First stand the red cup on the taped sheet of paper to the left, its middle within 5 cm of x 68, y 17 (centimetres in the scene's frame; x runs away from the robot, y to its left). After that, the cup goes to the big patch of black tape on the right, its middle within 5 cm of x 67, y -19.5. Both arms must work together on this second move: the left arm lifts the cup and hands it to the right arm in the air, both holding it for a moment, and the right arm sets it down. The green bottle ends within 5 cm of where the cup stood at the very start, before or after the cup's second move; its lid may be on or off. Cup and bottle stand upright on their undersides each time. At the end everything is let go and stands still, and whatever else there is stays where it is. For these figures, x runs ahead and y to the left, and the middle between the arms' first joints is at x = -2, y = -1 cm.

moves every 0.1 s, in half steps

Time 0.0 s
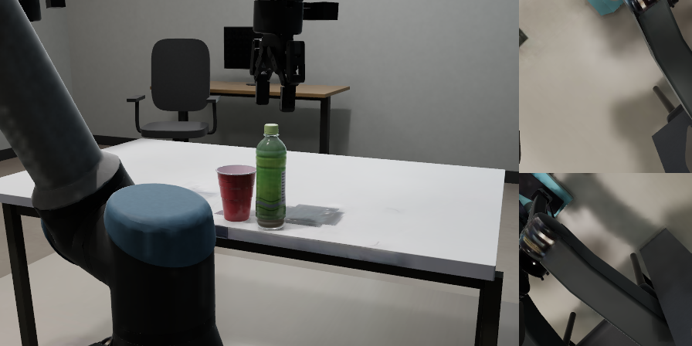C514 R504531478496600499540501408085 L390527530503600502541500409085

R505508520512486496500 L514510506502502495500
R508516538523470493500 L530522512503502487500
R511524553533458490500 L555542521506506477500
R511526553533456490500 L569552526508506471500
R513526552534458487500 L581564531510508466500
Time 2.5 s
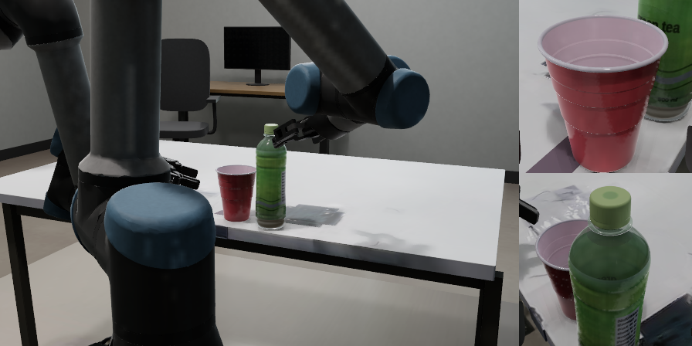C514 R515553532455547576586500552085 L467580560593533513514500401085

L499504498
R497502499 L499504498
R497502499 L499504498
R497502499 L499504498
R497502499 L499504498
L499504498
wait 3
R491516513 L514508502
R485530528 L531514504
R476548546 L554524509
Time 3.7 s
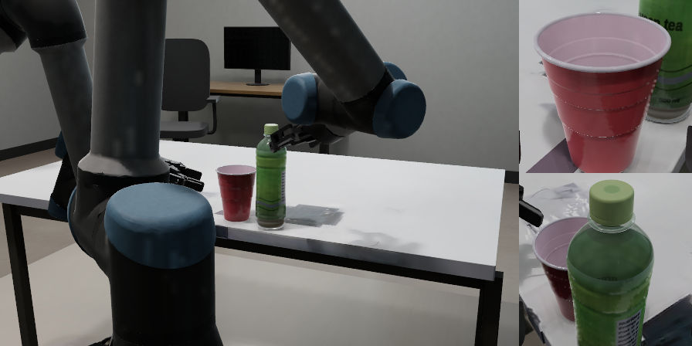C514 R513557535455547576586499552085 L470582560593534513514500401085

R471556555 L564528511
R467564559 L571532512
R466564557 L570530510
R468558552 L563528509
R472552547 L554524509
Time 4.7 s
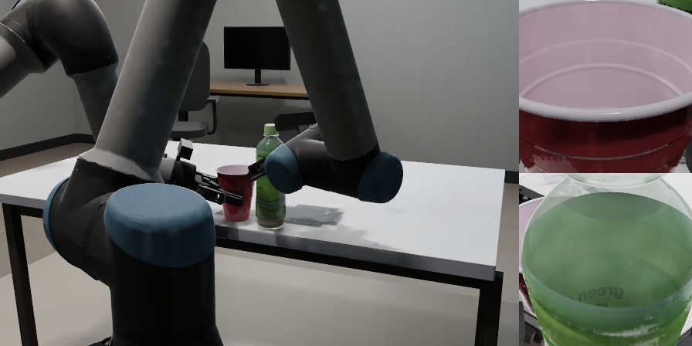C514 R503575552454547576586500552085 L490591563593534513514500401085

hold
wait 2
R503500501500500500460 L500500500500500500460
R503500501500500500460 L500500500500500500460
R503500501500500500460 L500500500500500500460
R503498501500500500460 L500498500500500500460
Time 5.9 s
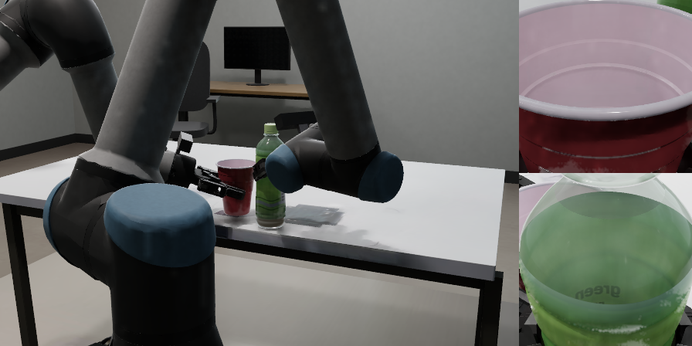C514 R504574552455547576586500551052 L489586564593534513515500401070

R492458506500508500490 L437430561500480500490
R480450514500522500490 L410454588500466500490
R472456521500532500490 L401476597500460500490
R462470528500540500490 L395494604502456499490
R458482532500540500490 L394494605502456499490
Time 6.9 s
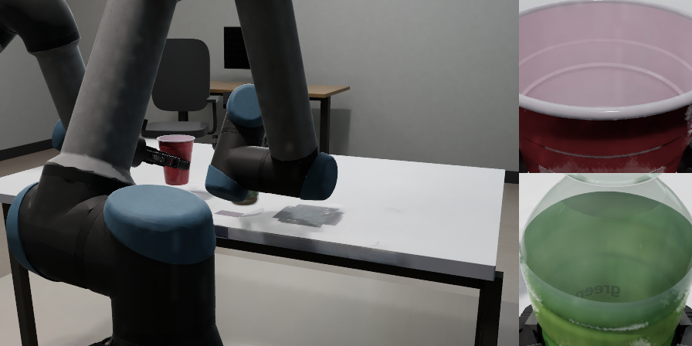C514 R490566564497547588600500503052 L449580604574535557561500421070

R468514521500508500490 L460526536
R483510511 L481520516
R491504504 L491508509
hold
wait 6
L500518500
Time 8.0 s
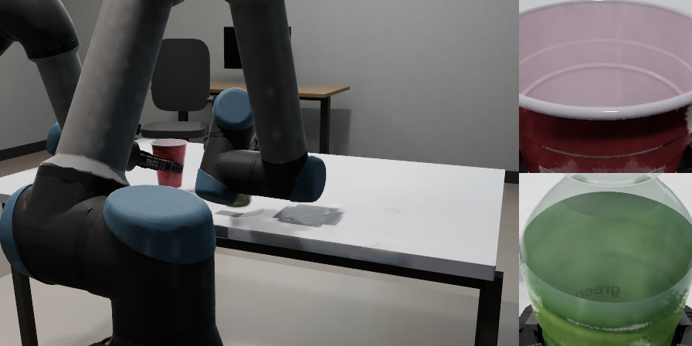C514 R487568566498547588600500502052 L446584607574534557561500421070

L500536500
L500544500
L500538500
L500522500
L500510500
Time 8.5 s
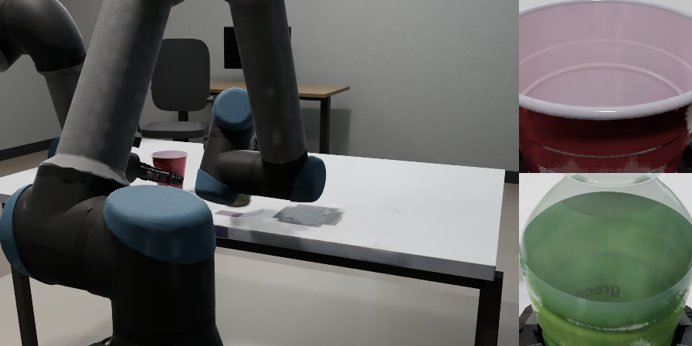C514 R487568566498547588600500502052 L446591607574534557561500421070

hold
hold
R500504500 L500502500500500500515
R500508500 L500502500500500500515
R500518500 L496500497500500500515
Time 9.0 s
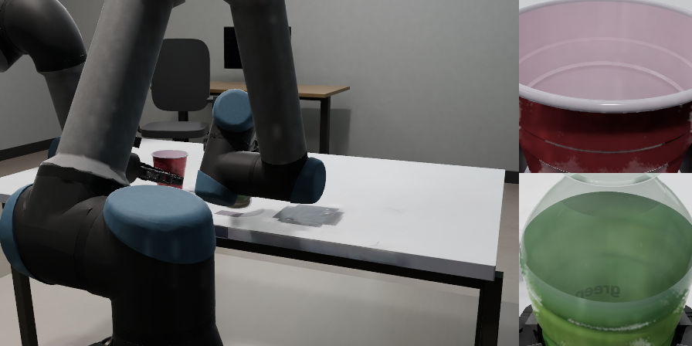C514 R487568566498547588600500502052 L446591607574534558561500421079

R500526500 L493498495500500500510
R500530500 L475494481
R500530500 L460488469
R500522500 L456486466
R500518500 L463486471
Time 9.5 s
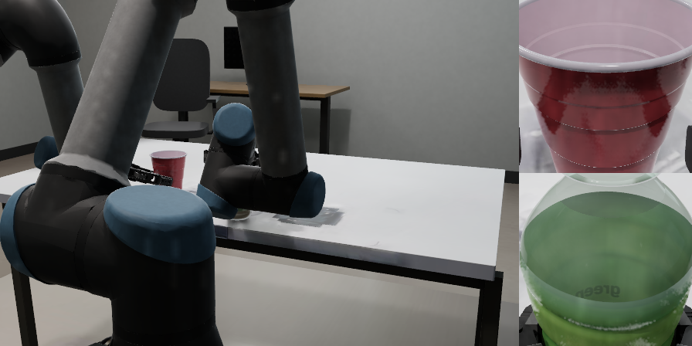C514 R487574566498547588600500502052 L439590602574535557561500421084

R501508502 L480490483
R501504502 L491492491
L500494500
L500494500
L500494500
L500494500
L500494500
L500496500
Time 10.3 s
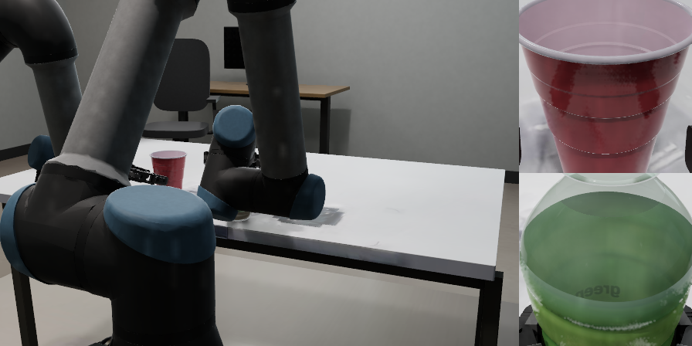C514 R487575566498546589600500502052 L438589601574534558561500421084

hold
hold
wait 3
R502504499498500501533
R502502499498500501533
R501500497498500501533
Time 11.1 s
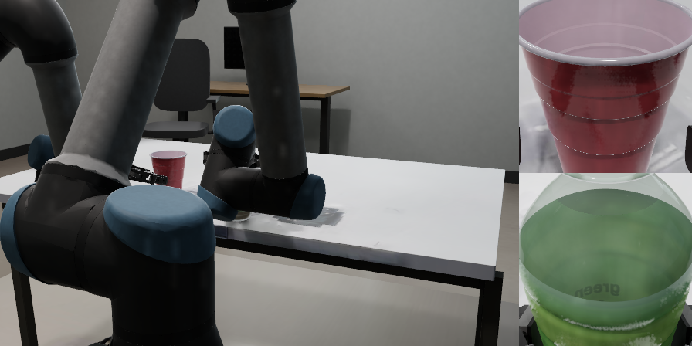C514 R487575566498547588600500502066 L438589600574534558561500421084

R502496495500500500526
R503474474499500498513
R504452455497502499500 L502500499
R505426448480506501500
R505416457463508503500
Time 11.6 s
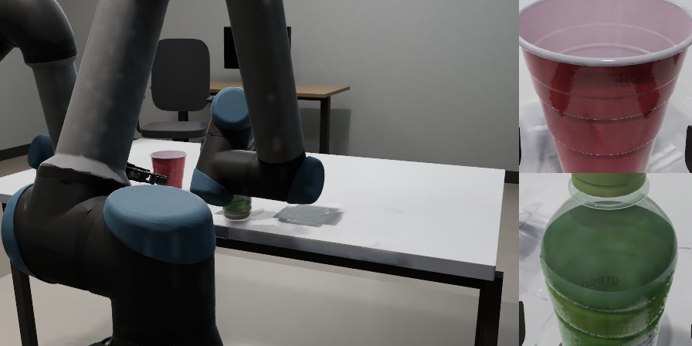C514 R487568558499554584600501500085 L438589600574534558561500421084

R505406475451510500500 L511502508
R504406489451508500500 L521504516
R503404505453510499500 L532508524
R503404514453510501500 L536512527
R501408520455510500500 L532512524
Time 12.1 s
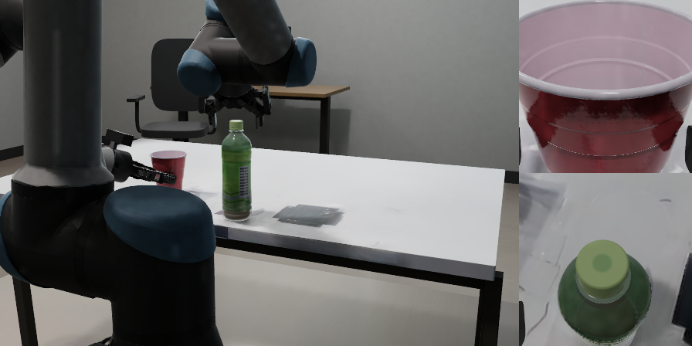C514 R487548558503582557600501492085 L443589605574534558561500421084

R501414520456508502500 L527512518
R501444511473504500500 L515510508
R503472505488502499500 L508508503
R503496501 L503506501
R501494502 L502506499
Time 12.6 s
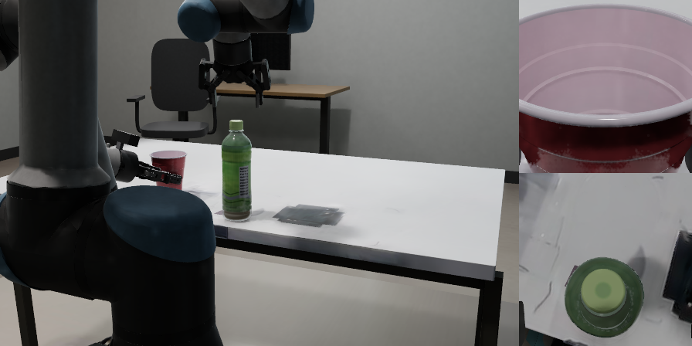C514 R487540559504590543599500490085 L445590606574534558561500421084

R501496502 L502506499
R501496502 L502506499
R503496501 L503506501
R502496499 L503506501
R502496499 L502504499
R502496499 L502504499
R502496499 L502504499
R502496499
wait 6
R501500502502500499460 L500500500500500500460
R501500502502500499460 L500500500500500500460
R501500502500500500460 L500500500500500500460
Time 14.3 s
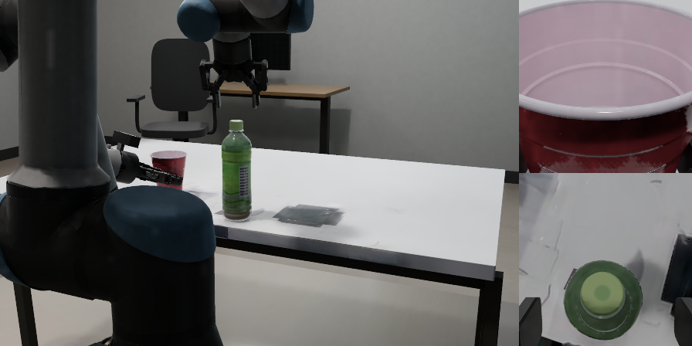C514 R487539560505590544599500489060 L445591606574534558561500421071

R500500500498500501474 L500500500500500500460
R500502500500500500490 L500500500500500500460
L500500500500500500460
R500502504 L502480499500500500460
R499502507499500503500 L504458500
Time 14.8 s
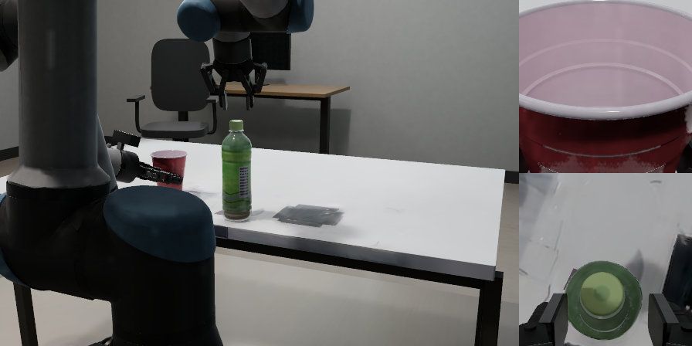C514 R487539560505590544599500489042 L446589606574534558561500421070

R494502537492498506500 L526430494
R490504565487496509500 L547418490
R487504603481496512500 L578430481
R484508620478496513500 L594448478
R480514629477496516500 L597470476
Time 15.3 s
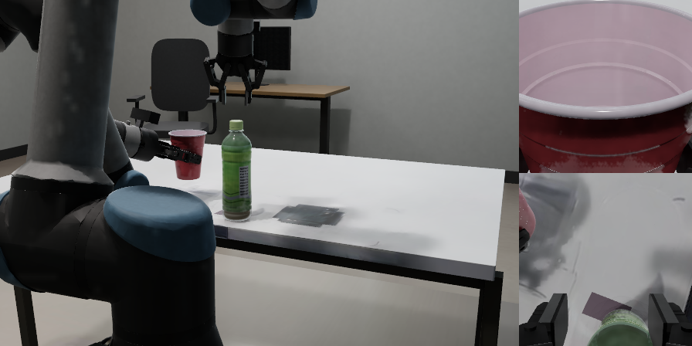C514 R485539578497594533599506491042 L460576603574535557561500421070

R480522624477494516500 L589476480
R481550597482496513500 L569484486
R481574574487496509500 L556486487
R483588542493498504500 L530490492
R485586528 L512492496
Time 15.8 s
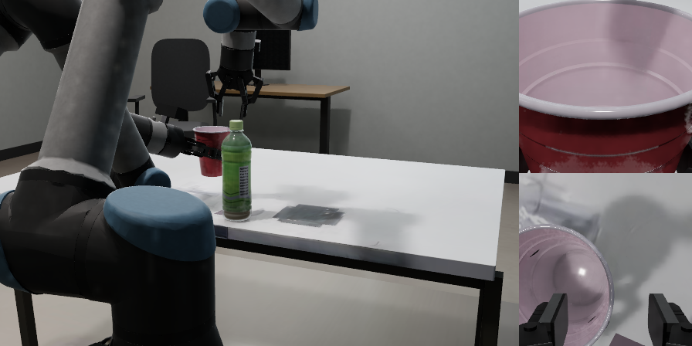C514 R482550596489597522599513493042 L473574600574534557561500421070

R488576513 L500494500
R489572510 L500494500
R490556507
R490550507
R493532504
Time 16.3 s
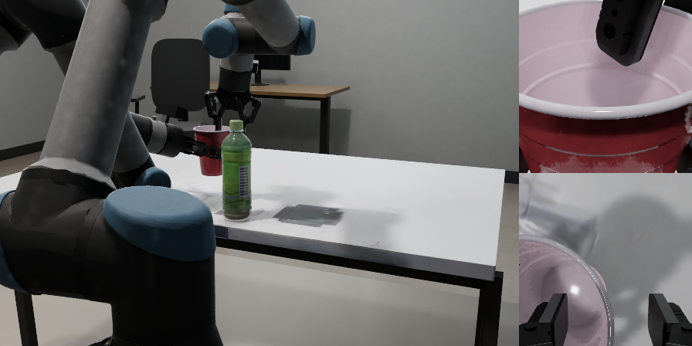C514 R482561599489597522599512493042 L473573600574534557561500421070

R494522501
R495512498
R495512498
R496508500
R497506499
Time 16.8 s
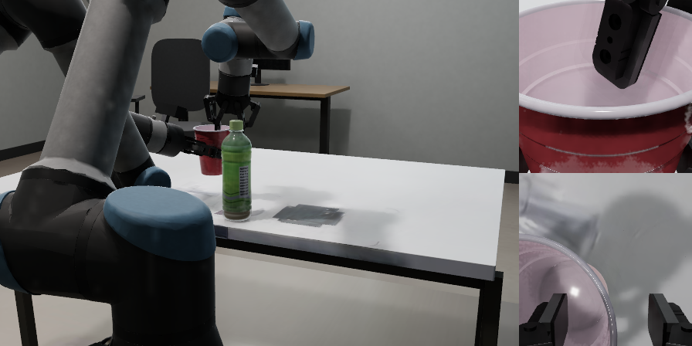C514 R481563598489597522599513493042 L473573600574534558561500421070

hold
hold
hold
hold
R500498500500500500460
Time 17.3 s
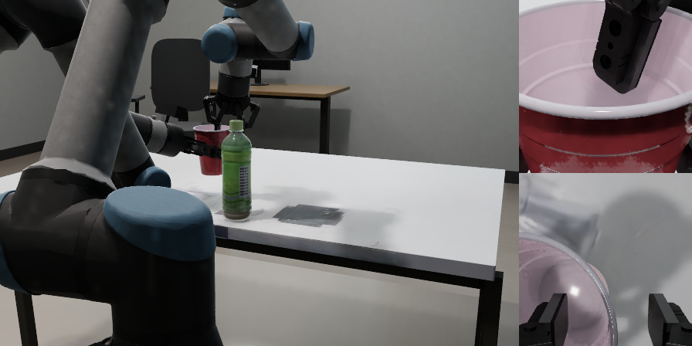C514 R481564598489597521599513493042 L473573600574534558561500421070

R501498497500500500460
R501498497500500500460
R501498497500500500475
R502496499500500500490
R502496499
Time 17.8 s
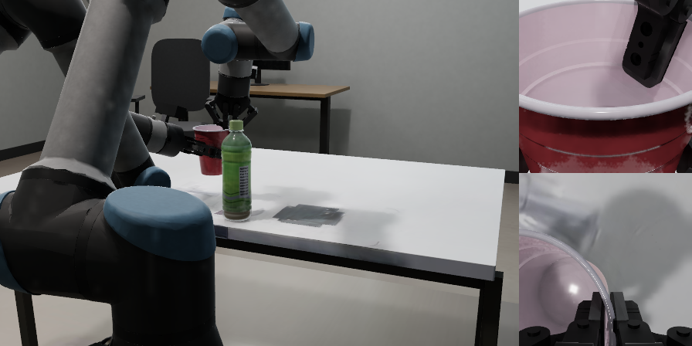C514 R481564598489597521599513493004 L473573600574534558561500421070

R502496499
R502496499
R502496499
R502496499
R502496499
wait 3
L498502501500500500515
L498502501500500500515
L491498496500500500515
L484496490500500500510
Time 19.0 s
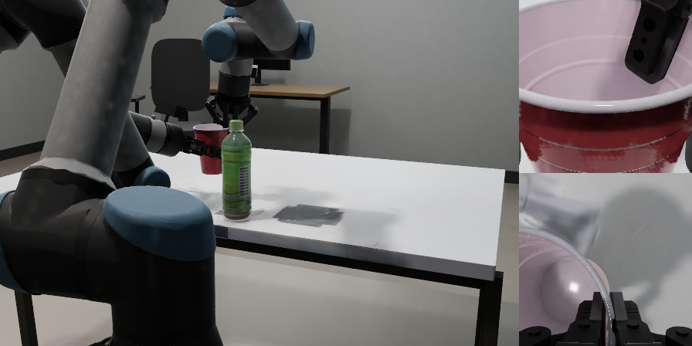C514 R481563598489597521599513493003 L472573599574534557561500421084

L457478468
L435464450
R521502498 L419446436
R544504494 L420440439
R586506484 L435442450
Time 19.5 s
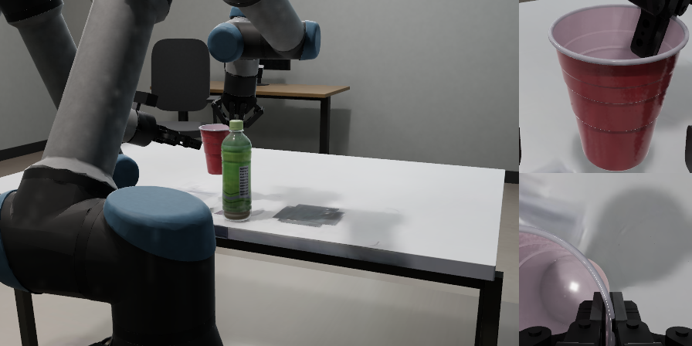C514 R486564597489597521599513493003 L458564588574534558561500421084

R609508477 L446450460
R631508466 L471472479
R632510461 L487488491
R630514446
R625516437
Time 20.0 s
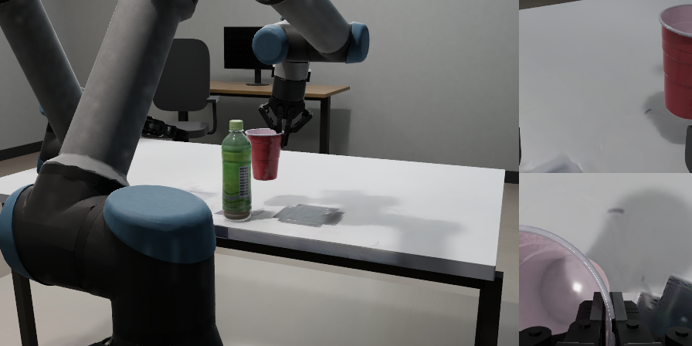C514 R515565588489597521599513493003 L452559584574534558561500421084

R609518418
R595520408
R571524406
R556526416
R536530442
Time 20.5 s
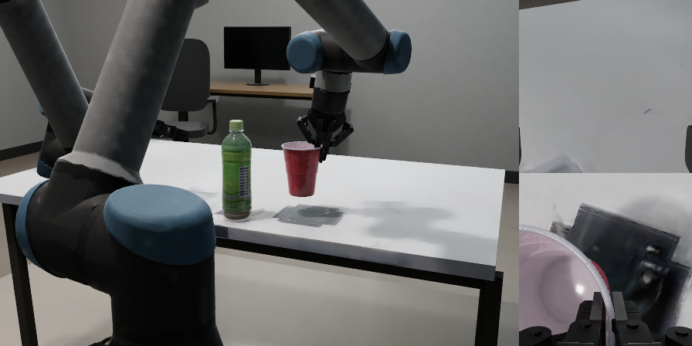C514 R534570569489597521599513493003 L452559584574534557561500421084

R523534462
R508524485
R502514495
R498504501
R498504501
R498504501
R498504501
R498504501
R498504501
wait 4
R498520501
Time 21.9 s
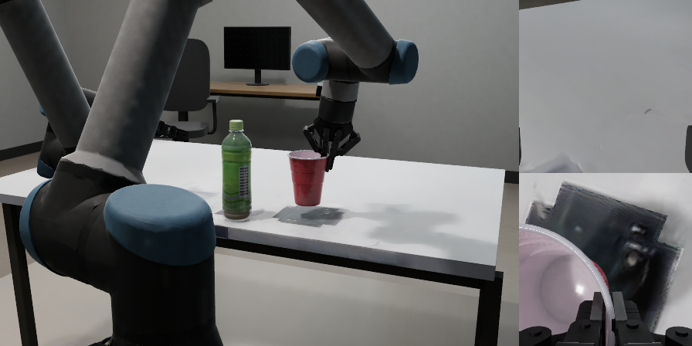C514 R536574566489597521599513493003 L452559584574534557561500421084

R498538501
R500546500
R499540498
R499524498
R497512499
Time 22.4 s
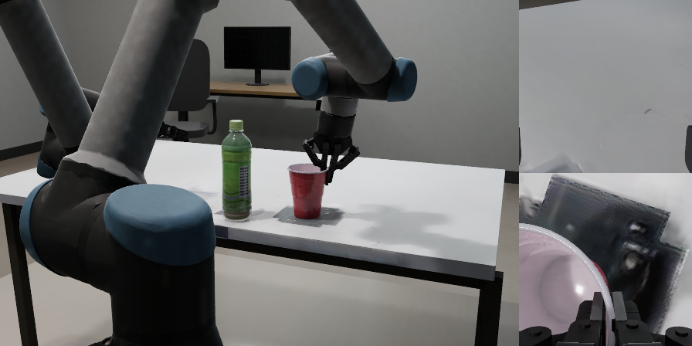C514 R536581566489597521599513493003 L452559584574534557561500421084

hold
hold
R499502498500500500540
R499500498500500500540
R499496498500500500540
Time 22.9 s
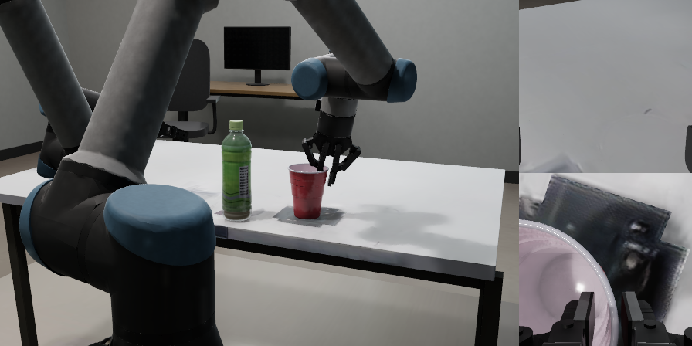C514 R536582566489597521599513493022 L452559584574534557561500421084

R501490497500500500531
R504458491500500500519
R511424486500500500506
R514392479
R517382476
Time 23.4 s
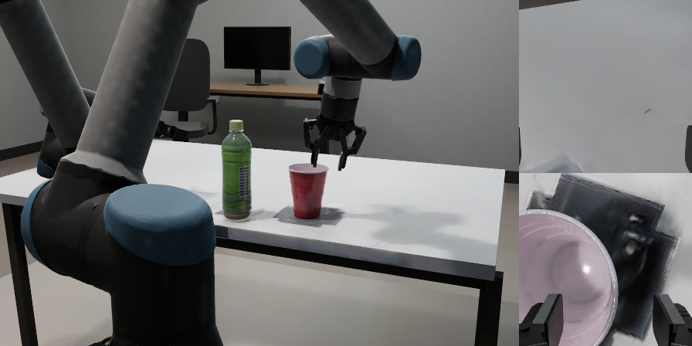C514 R537570563488597520599513493047 L452559584574534557561500421084

R514394479
R513410482
R509448491
R506472495
R504490500
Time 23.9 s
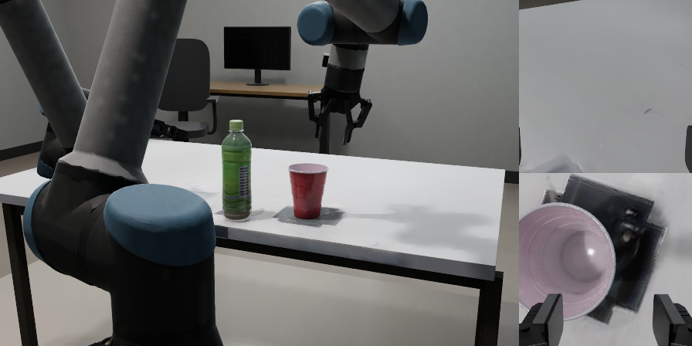C514 R538557560488597521599513493047 L452559584574534557561500421084

R504490500
R504490498
R504492498
R504492498
R504492498
R504492498
R502494499
R502496499
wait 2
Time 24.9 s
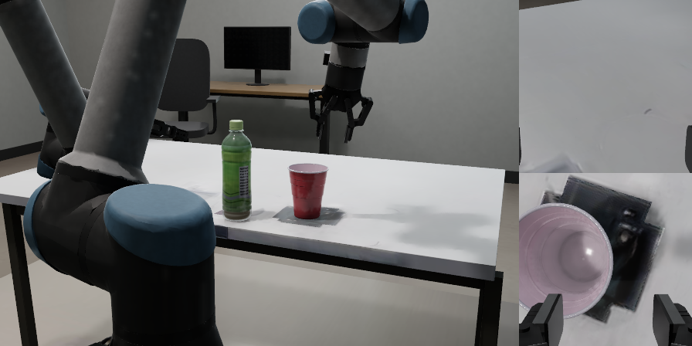C514 R539556560489597521599513493047 L452559584574534557561500421084

hold
hold
hold
hold
hold
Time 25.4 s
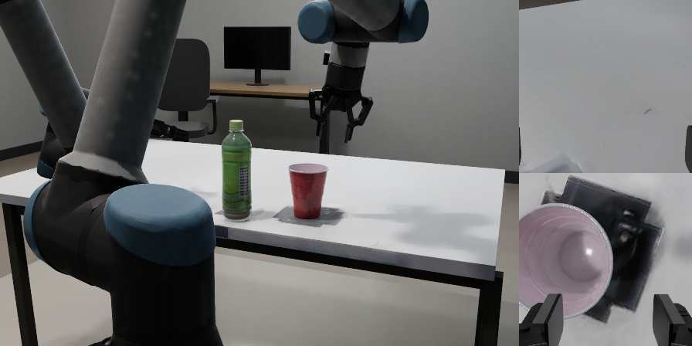C514 R539556560489597521599513493047 L452559584574534557561500421084

hold
hold
hold
hold
hold
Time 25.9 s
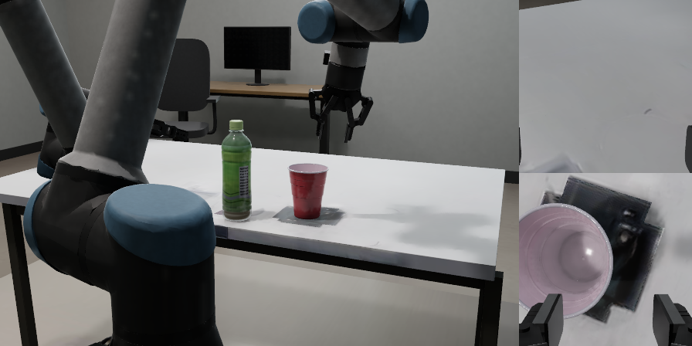C514 R539556560489597521599513493047 L452559584574534557561500421084

done
